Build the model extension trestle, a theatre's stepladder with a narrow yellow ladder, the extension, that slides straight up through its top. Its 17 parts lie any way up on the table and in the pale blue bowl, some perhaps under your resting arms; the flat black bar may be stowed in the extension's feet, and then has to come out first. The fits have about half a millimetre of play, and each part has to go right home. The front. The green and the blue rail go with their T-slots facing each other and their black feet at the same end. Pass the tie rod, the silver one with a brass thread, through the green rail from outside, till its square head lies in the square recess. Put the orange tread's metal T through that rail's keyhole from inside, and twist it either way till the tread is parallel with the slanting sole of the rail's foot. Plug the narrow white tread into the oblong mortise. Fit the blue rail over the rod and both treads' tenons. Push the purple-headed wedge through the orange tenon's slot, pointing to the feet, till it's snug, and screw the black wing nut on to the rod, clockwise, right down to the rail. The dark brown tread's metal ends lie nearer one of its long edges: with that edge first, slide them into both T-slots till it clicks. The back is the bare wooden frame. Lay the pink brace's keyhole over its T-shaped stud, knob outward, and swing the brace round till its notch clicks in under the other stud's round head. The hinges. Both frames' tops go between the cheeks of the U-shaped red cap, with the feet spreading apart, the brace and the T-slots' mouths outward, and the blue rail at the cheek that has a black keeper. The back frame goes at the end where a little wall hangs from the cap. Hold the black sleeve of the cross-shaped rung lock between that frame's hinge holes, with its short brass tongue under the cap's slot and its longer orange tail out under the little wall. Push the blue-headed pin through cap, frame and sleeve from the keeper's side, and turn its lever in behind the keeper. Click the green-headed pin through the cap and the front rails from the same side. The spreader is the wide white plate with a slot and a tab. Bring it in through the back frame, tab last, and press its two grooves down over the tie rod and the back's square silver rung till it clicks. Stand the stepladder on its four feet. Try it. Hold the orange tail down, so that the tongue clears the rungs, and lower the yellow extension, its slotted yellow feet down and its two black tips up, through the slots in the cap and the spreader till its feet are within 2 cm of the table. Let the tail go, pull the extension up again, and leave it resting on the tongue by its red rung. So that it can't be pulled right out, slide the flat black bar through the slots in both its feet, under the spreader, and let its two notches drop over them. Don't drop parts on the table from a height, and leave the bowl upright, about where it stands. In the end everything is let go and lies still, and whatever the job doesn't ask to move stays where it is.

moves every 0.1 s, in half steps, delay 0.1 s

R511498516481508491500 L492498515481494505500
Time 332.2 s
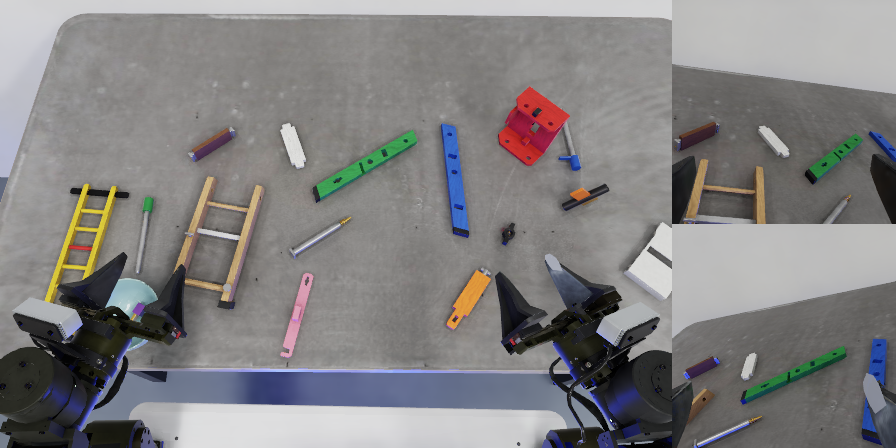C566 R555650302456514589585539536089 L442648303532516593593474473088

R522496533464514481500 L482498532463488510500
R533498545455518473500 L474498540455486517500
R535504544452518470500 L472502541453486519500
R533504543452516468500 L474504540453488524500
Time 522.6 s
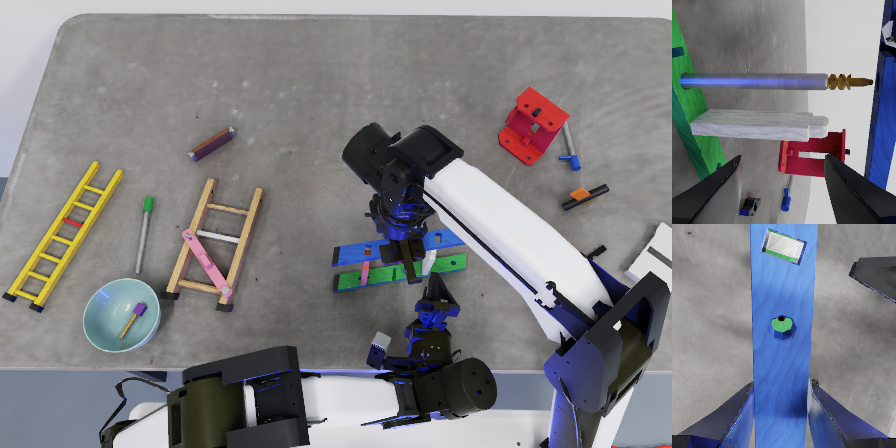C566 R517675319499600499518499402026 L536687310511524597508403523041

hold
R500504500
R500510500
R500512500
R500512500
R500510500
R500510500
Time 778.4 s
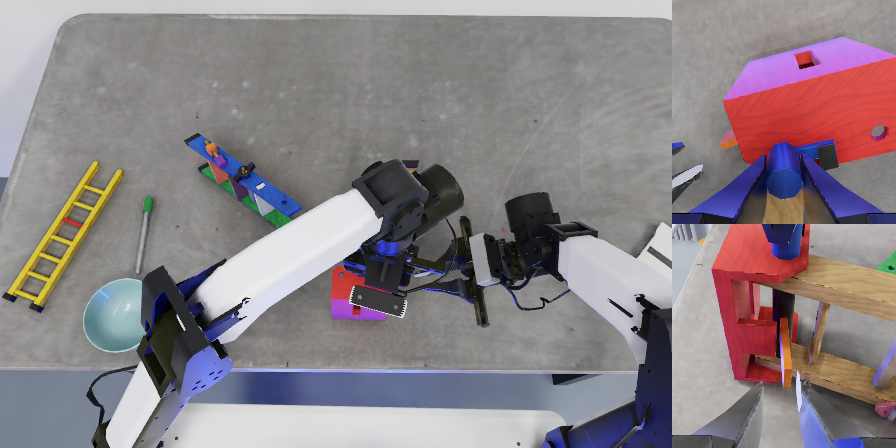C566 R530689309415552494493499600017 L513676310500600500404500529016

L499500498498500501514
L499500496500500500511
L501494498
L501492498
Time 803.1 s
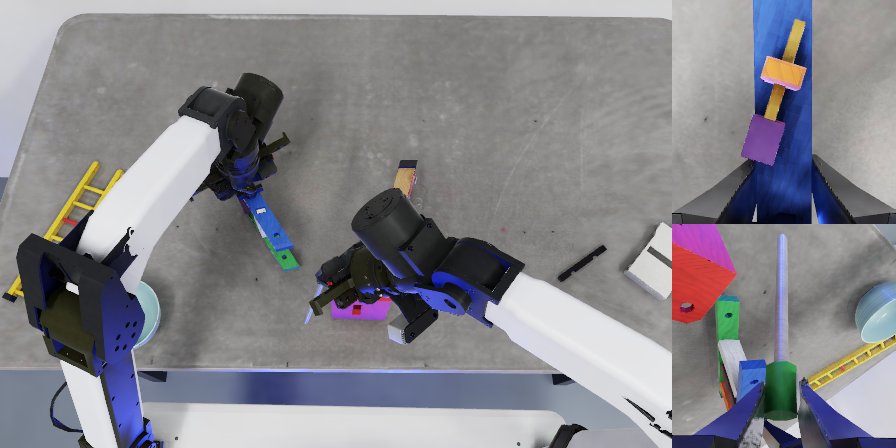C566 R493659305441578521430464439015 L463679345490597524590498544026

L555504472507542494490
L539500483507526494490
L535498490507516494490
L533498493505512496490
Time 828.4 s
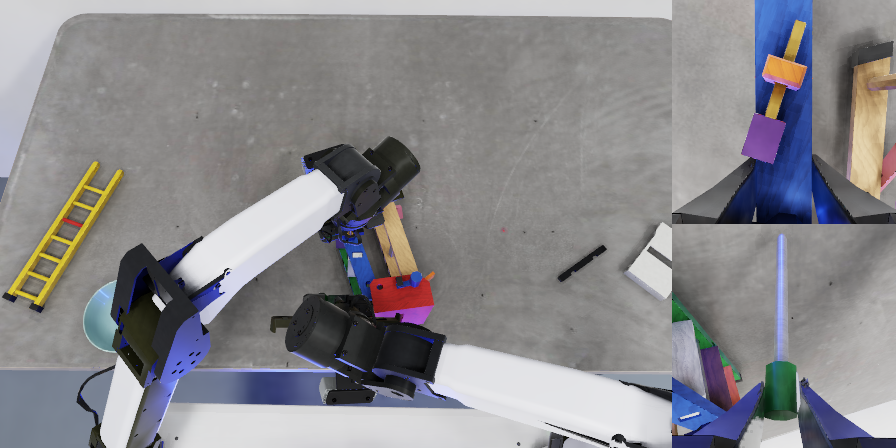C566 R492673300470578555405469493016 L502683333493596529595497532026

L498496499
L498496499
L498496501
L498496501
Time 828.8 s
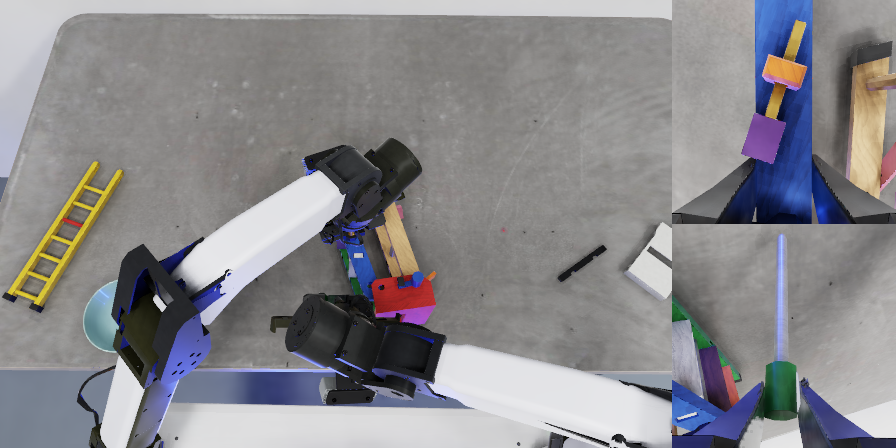C566 R493672299470578555405469493016 L502683333493596529595497532026

L496496501
L496496501
L496496501
L496496501
L496496501
L496496501
L498498501
L498498499
L498496501
L498498501
L498498499
L498496501
L498496501
L498498499
L498498499
L498496501
hold
L498498499
L498498501
R506500500
R513498501 L498500501
R519498501 L498502501
R519498501 L498502501
R519498501
R521500500
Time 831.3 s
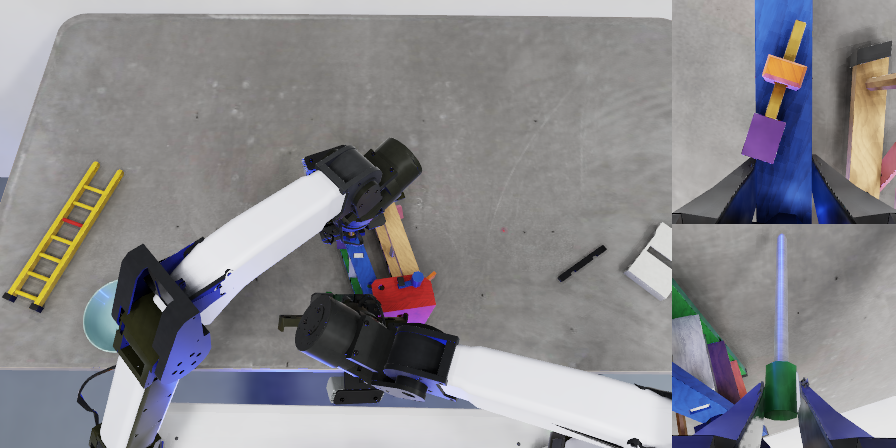C566 R495671300470577556406468493016 L502683333493596529595497532026

R521500500 L502502499
R520500499 L506502498
R520500499 L510502497
R520502499 L513502494
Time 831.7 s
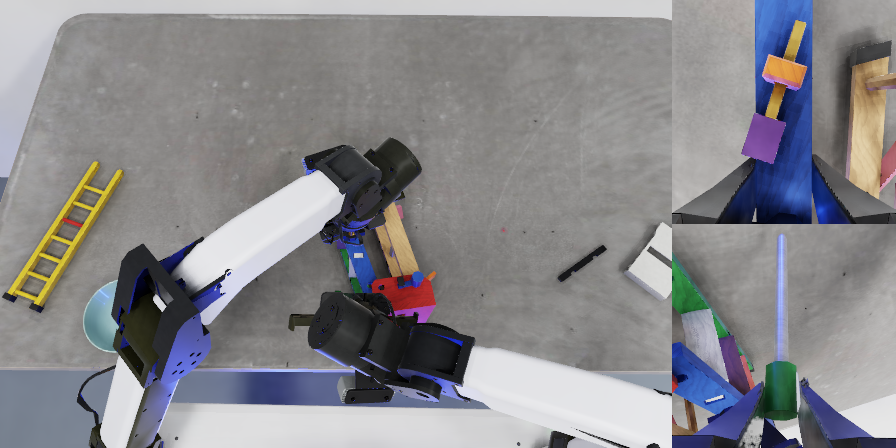C566 R499671300470577556406468493016 L502683333493596529595497532026

R515502500 L511502495
R515502500 L512502497
R516502500 L512502497
R514502498 L512504497
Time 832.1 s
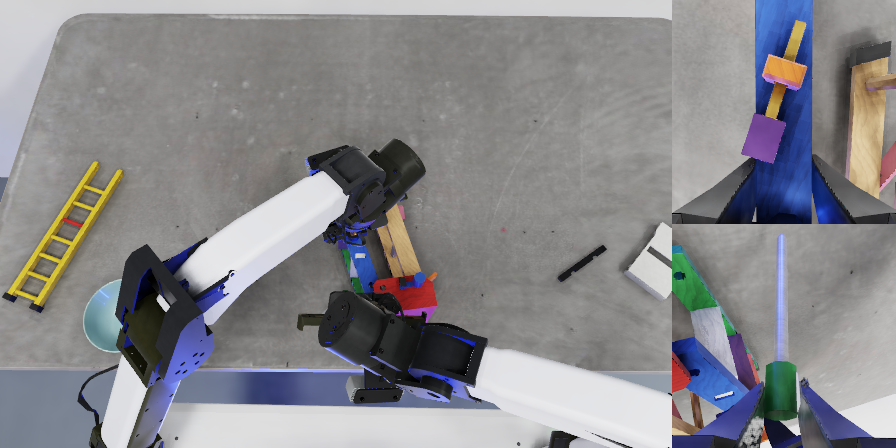C566 R501670300470577556405468493016 L503683332493595529595498532026

R508502498 L512502497
R504504499 L511502495
R504504499 L509502495
R504504499 L507502496
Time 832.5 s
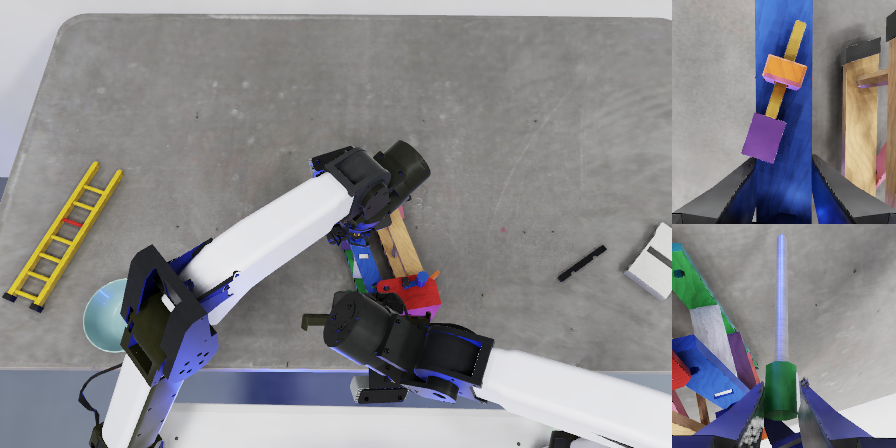C566 R502670300470577556405468493016 L504683332492595529595498532026

R504504499 L507502496
R504504499 L507502496
R504502499 L505502496
L503502497
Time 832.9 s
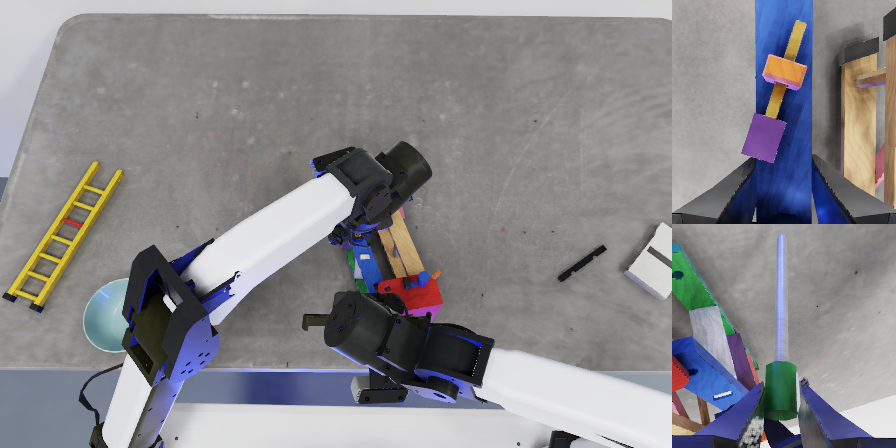C566 R502670300470577556405468493016 L505683332492595530595498532026

hold
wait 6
R525488499485502498490 L500500500
R549476497469506494490
R565470488459510493490 L498498499
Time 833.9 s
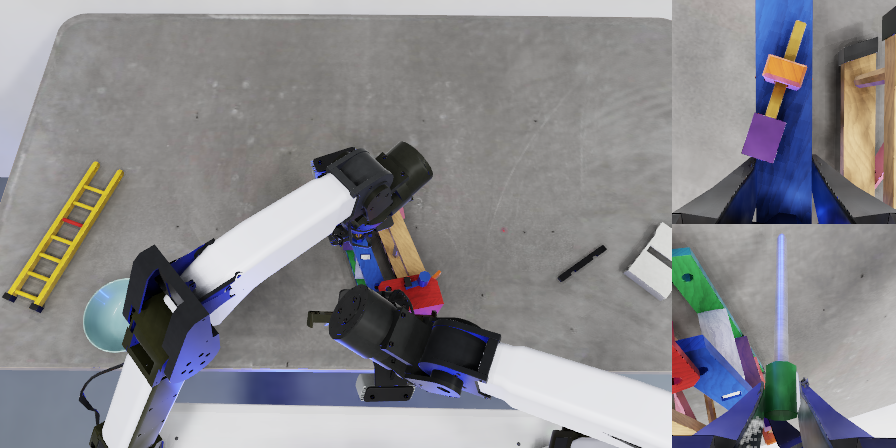C566 R508667300473584547405470499016 L505683332492595529595498532026

R569478479456510491490 L496498499
R571488472454512492490 L496498499
R569492471457514493490
R564498468455514496490
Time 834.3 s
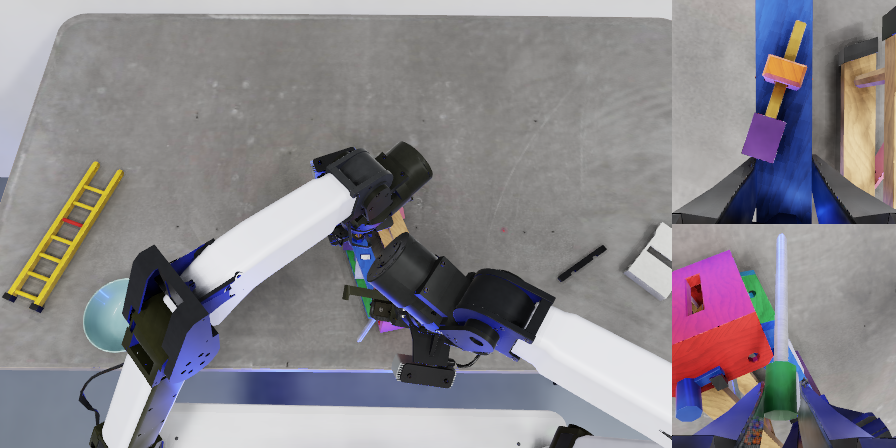C566 R521664297479595525404475515016 L505683332493595529595497532026

R557500467455514496490
R552504469456516498490
R548506470456516500490
R540510472457516504490
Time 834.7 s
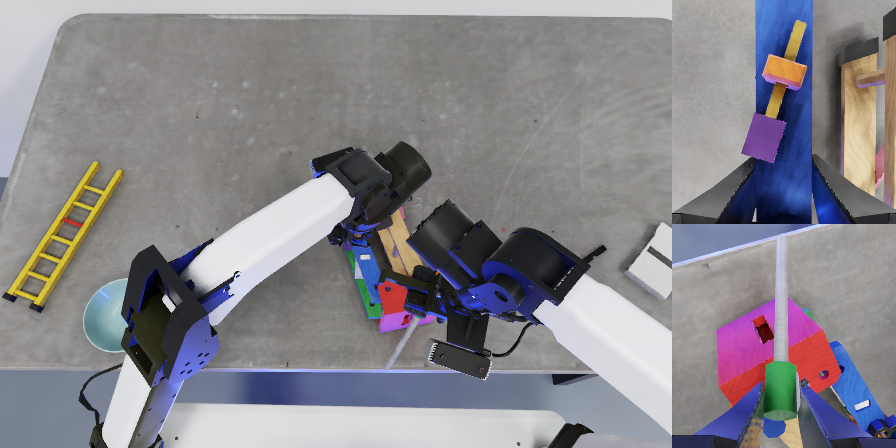C566 R530665294482598505406482530016 L504683332493595529595497533026

R534512474458516505490
R529514477460518507490
R527516478461520509490
R522518481460520511490
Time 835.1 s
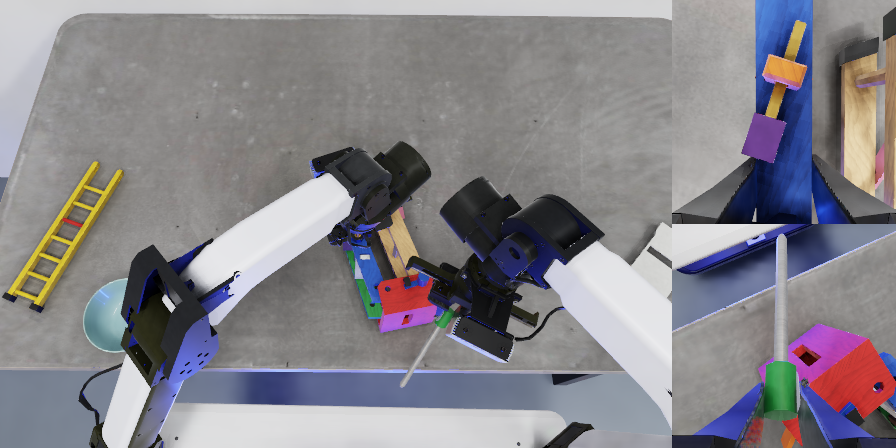C566 R536668291477596484412487546016 L504684332493595529595497533026

R519520484460522513490
R516520489463522516490
R514520490466524518490
R513522494468524519490
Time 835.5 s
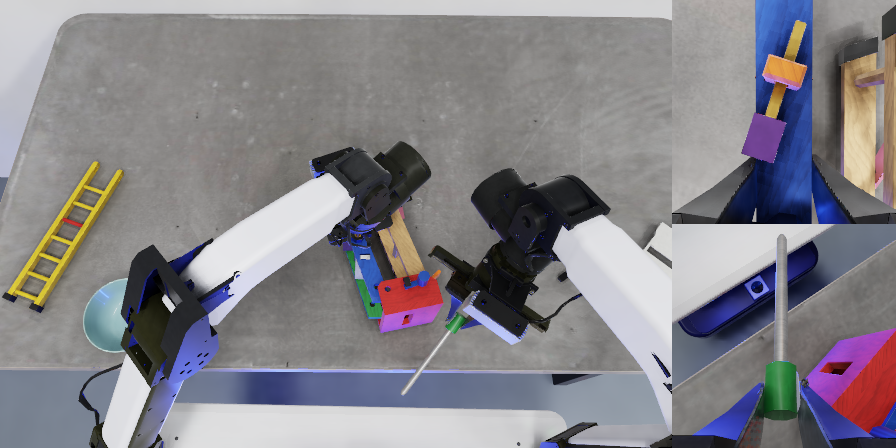C566 R540673290465588468422491561016 L504684332493595529595497533026

R512522497468526519490
R510524499471526523490
R507524502473528524490
R507524504475530523490
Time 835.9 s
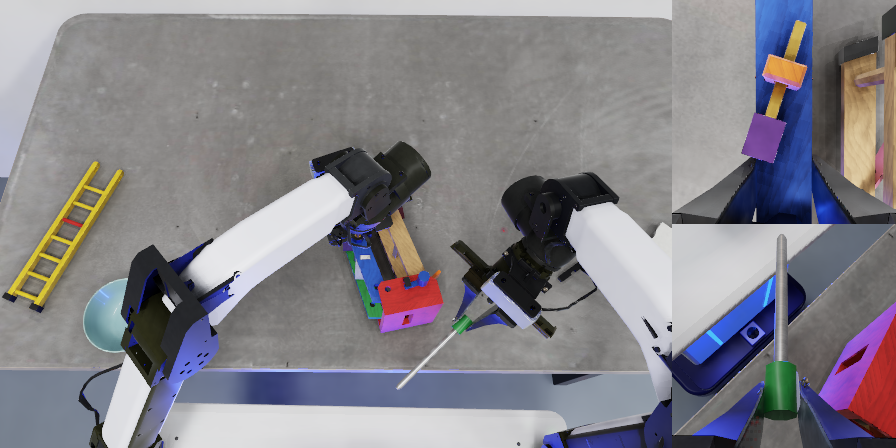C566 R544679291446575461437495577016 L504684332493595529595497533026

R506526507478530525490
R506526507478532525490
R507528509480532526490
R501514504488520518490
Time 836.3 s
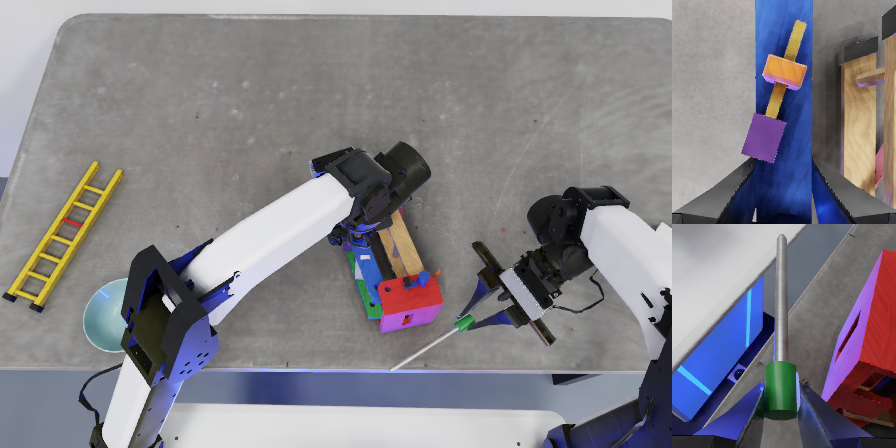C566 R546685292431562464453498588016 L504684332493595529595497533026

R499512504492518515490
R499514502490520515490
R501518504488522516490
R499508502493514510490
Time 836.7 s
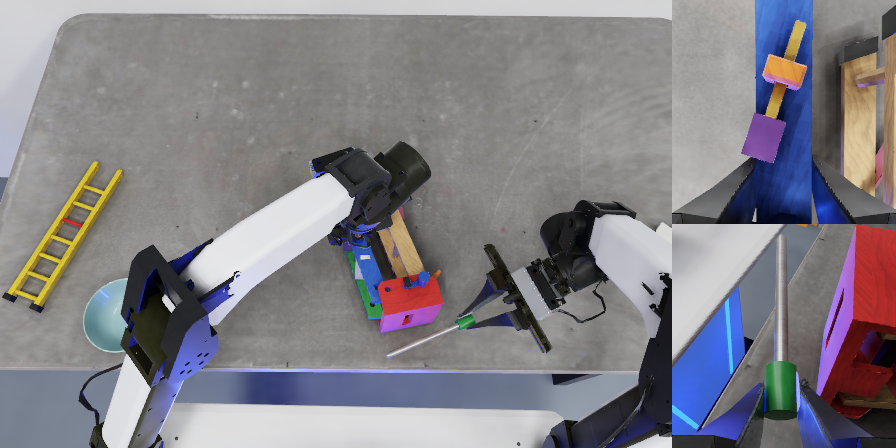C566 R546689294421554471464498593016 L504684332493595529595497533026

R492504502494510508490
R488504501494510508490
R486506502492512508490
R487506504492512508490
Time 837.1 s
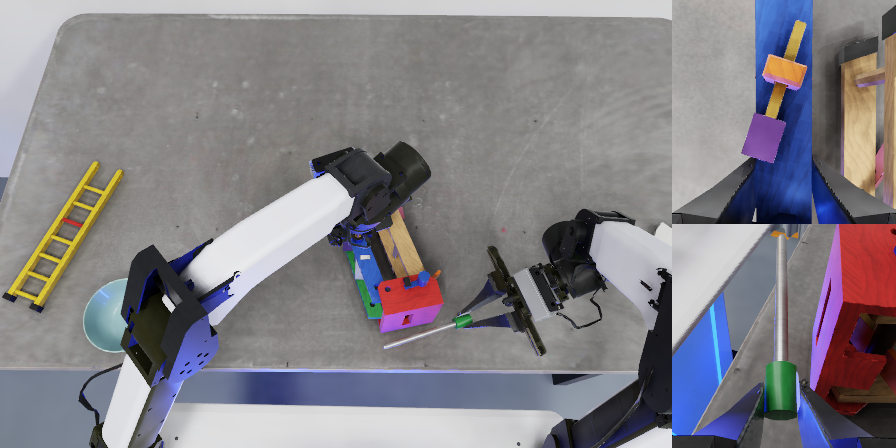C566 R545690294418551475470498595016 L504684332493595529595497533026

R487508504492512508490
R492504500493508506490
R495498497495504504490
R497496497495502504490
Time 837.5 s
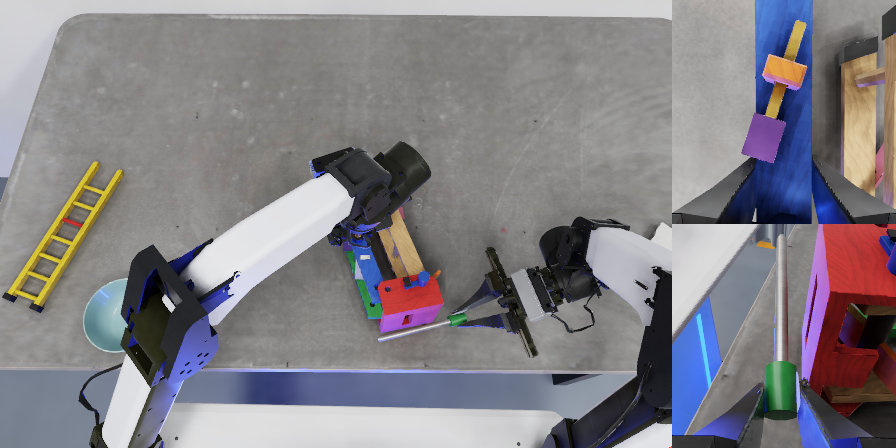C566 R544691295416549477473498596016 L504684332493595529595497533026

R496496495494502502490
R496496495
R496496495
R496496495
R496496495
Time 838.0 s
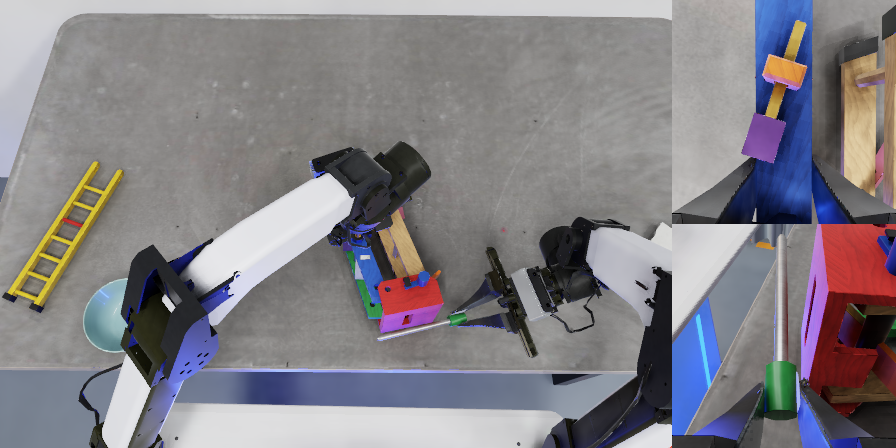C566 R544691295415549478474499597016 L504684332493595529595497533026

R496496495
R496496495
R496496495
R497496497
R497498497
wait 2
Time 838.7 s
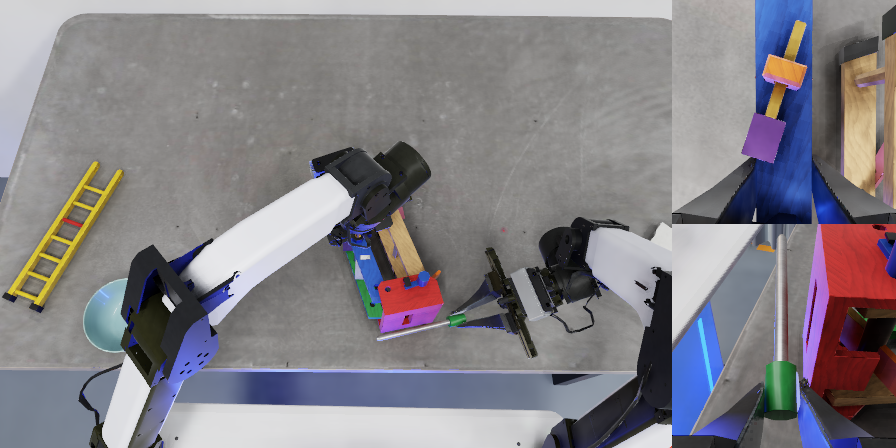C566 R544691295415548477474500597016 L504684332493595529595497533026

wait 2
R492500502
R487500506
R484500509
R482500511
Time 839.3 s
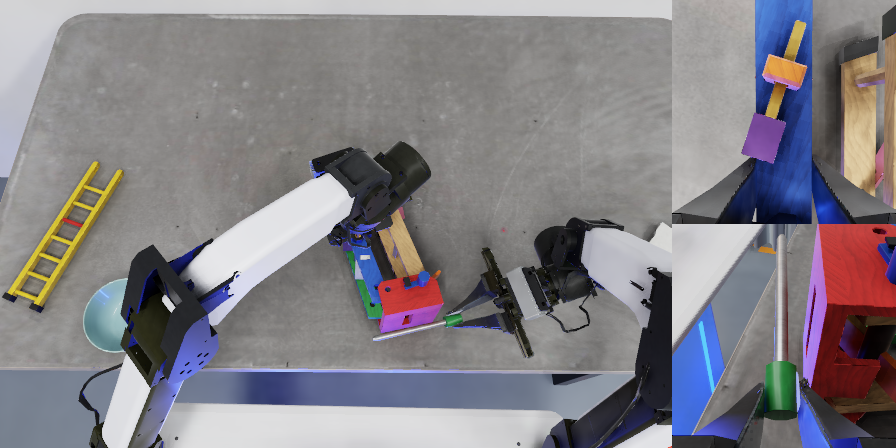C566 R541691295415547476474501596016 L504684332493595529595497533026

R485498513
R489498511
R492500508 L501500502
R494500508 L501502502
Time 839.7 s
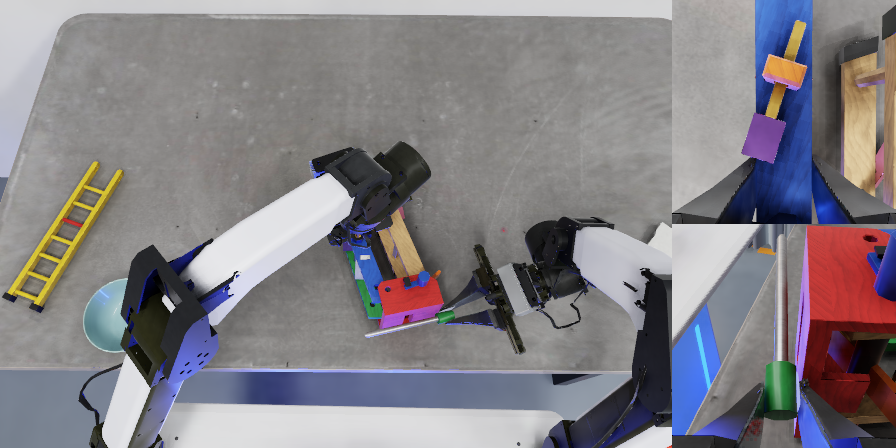C566 R539691296415547476474502597016 L504684332493595529595497532026

R493500506
R491500507
R492498508
R491498507
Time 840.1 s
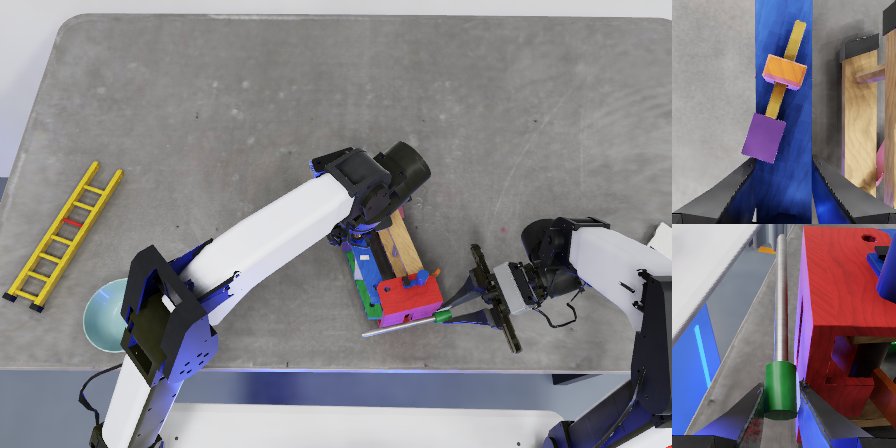C566 R538691296416548476474502596016 L504684332493596529595497532026

R491498507
R490498507
R490498507
R490498507
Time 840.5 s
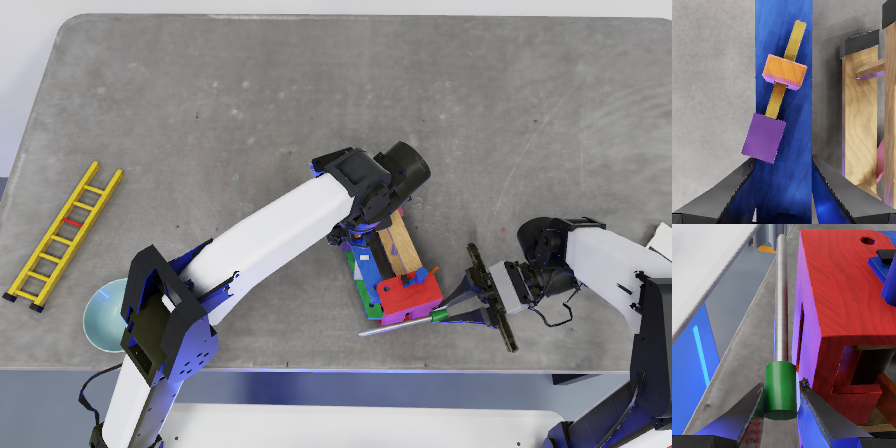C566 R537691297416548476474502596016 L504684332493596529595497532026

R491496507
R491496507
R493498506
R495498505
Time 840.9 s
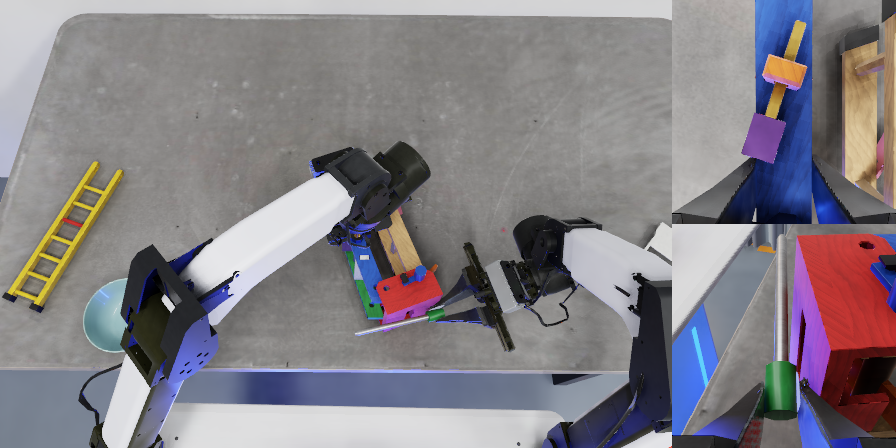C566 R536691297416548476474502597016 L504684332493596529595497532026

R497498505
R497498505
R497498505
R497498505
R497498505
R497498505
R497498505
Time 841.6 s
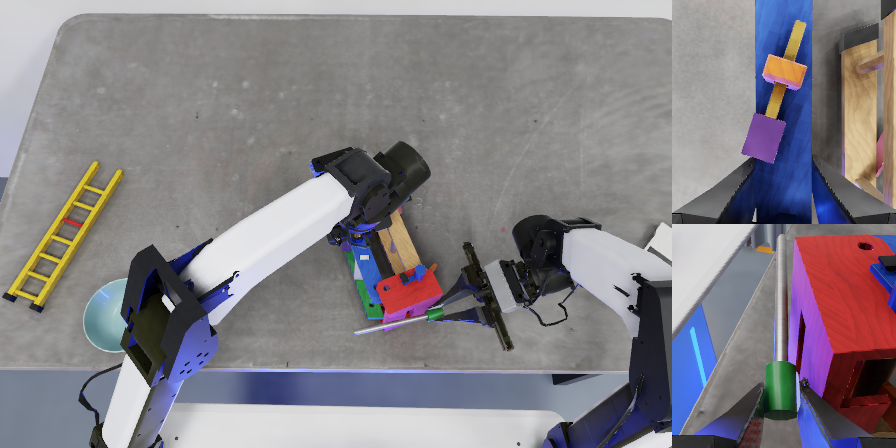C566 R535691297415548477474501597016 L504684332493596529595497532026

R499498502
hold
hold
R510494493
R522490483
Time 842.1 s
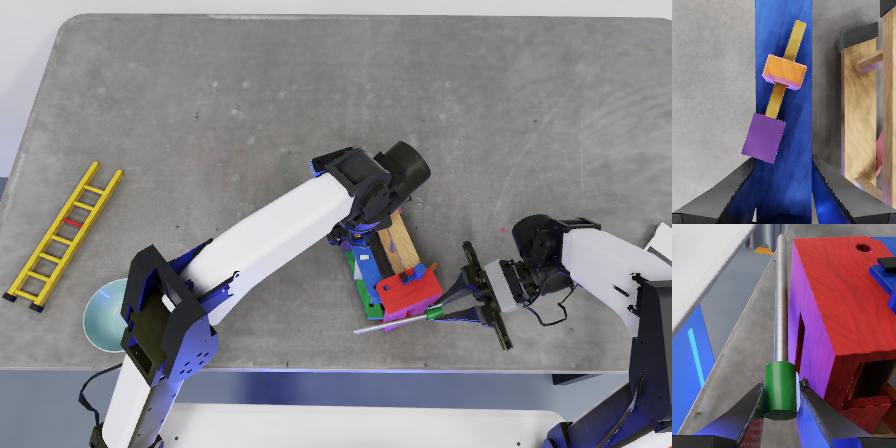C566 R536691297415547477474501597016 L504684332493596529595497532026

R540476479
R548466478499502496490
R557438488499506488490 L502500499499500502490
R562416497499510482490
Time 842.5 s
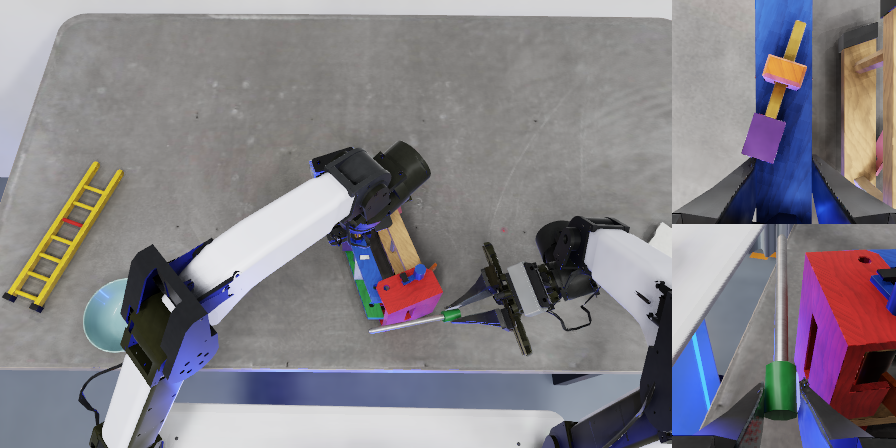C566 R543683296414548481478500598016 L505684332493596528595498532026

R562400499496516476490 L503500497501500504490
R559398494491518474490 L503500497
R557402497493526469490 L503498497499500504490
R556406499498530463490 L501500498499500504490
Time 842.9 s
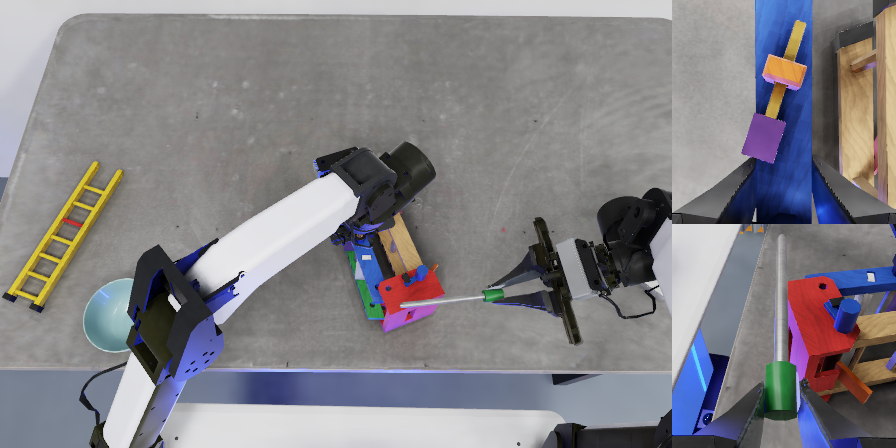C566 R554663298420560493491500600016 L505683332491595529595499531026

R555418505502538462490
R554428508502544462490
R548444501493552469490
R543456496486556473490
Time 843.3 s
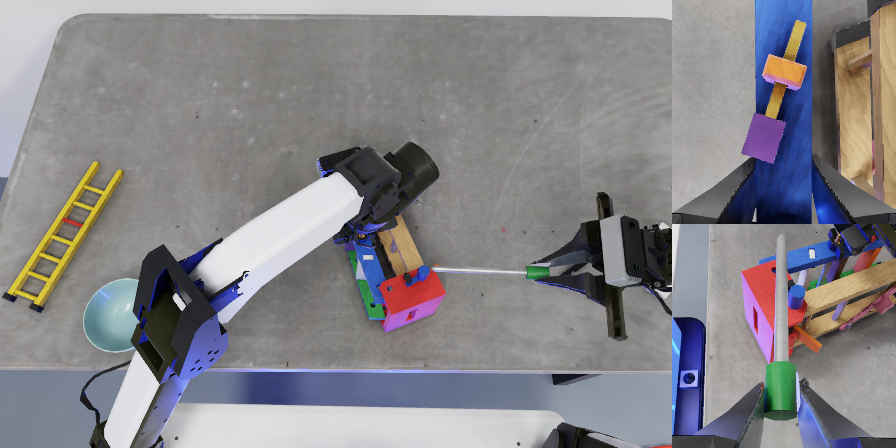C566 R562647300436575516517494598016 L506683332491595529595500531026

R540478510484558480490
R540492526487560483490
R542508567499558488490
R544518600509558489490
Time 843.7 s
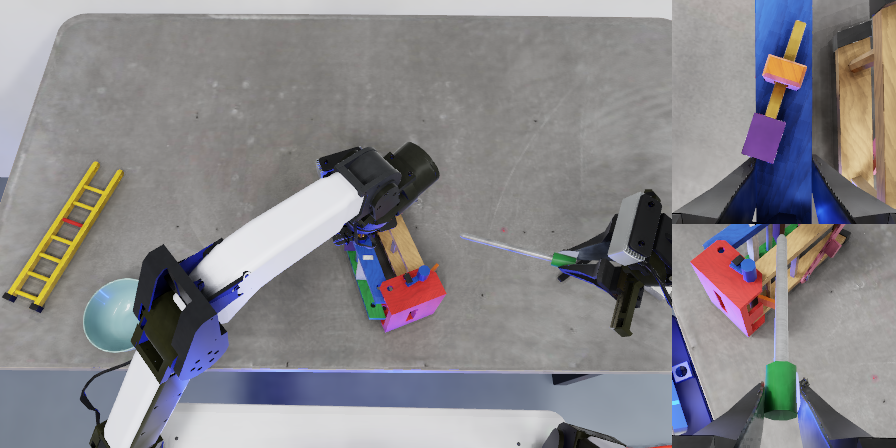C566 R568643304451582529549498587016 L506683332491595529595500532026

R538534620515552494490
R530542624518548499490
R517550622518540503490
R510554620520536505490
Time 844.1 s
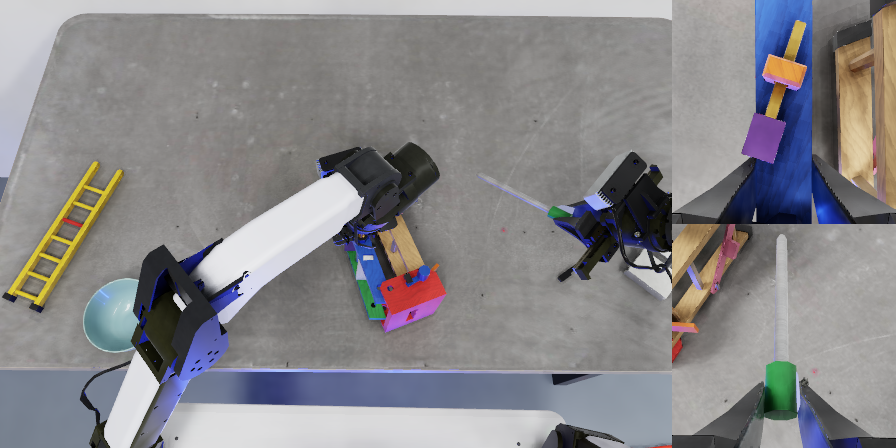C566 R571653324460579547571494570016 L506683332490595529595500531026

R502566612519530507490
R495572603519528509490 L497498505
R487580589520524511490 L497498505
R483584580520520511490 L497498505
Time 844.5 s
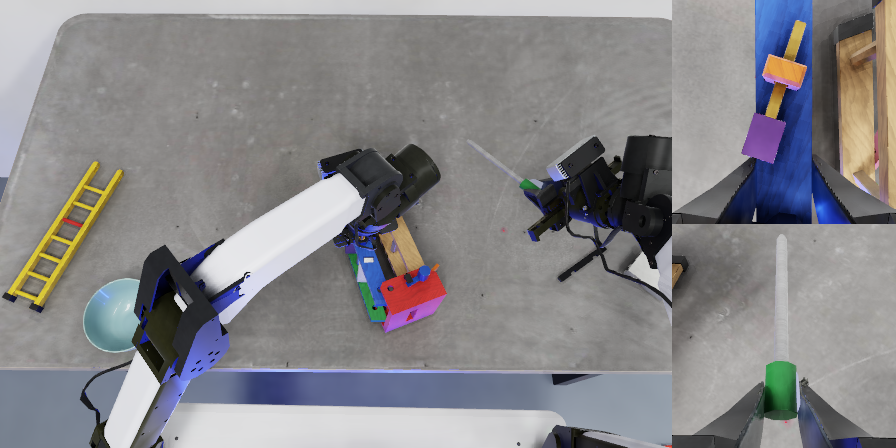C566 R566672342461572558581497558016 L506684331490596528595500531026

R478590562518516512490 L497498505
R474594549518516512490 L497498505
R476592532517512510490 L499498502
R481586522516510506490 L499498502
